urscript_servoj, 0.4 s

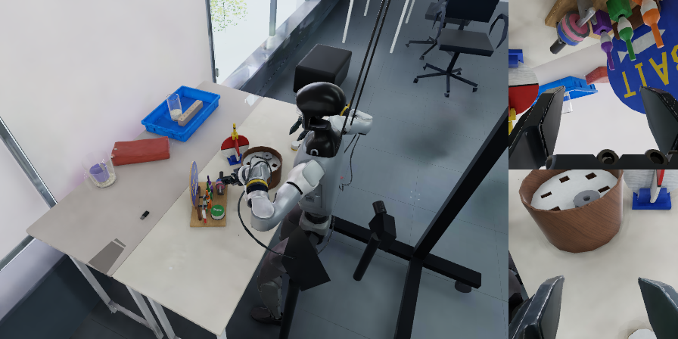R joints 46 -53 -46 -19 44 15 77, 135 -243 114, 46 71 -53, 76 -62 -17, 55. L joints -50 84 -35 -48 64 -41 -52, 269 117 142, 73 -22 -65, 44 88 19, 57. Camera -102 813 966, 26 -66 -70, -93 -38 1
servoj([0.8054, -0.9166, -0.8101, -0.3342, 0.7608, 0.2677, 1.3407]) # right
rq_move(83) # right
servoj([-0.8665, 1.4617, -0.6167, -0.8406, 1.1188, -0.7198, -0.9145]) # left
rq_move(80) # left

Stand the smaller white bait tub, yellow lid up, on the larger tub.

servoj([0.8784, -0.9062, -0.7950, -0.1451, 0.6634, 0.0947, 1.3524]) # right
rq_move(82) # right
servoj([-1.0236, 1.3943, -0.6410, -0.7948, 1.0339, -0.8264, -0.9627]) # left
